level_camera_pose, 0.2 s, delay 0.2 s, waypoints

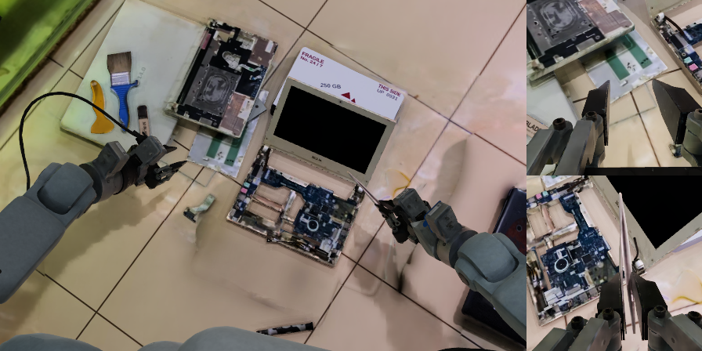R 236 1321 295, -45 74 50, 75 1 66, 10. L -177 1329 400, 56 71 43, 62 -2 -78, 35. Camera 1467, 0 97 26, 100 0 0
R559830324455574550575501566010 L456832350556571543562498422035

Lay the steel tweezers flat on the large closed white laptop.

R544830323443574535553501585000 L469829341565571528540499409035
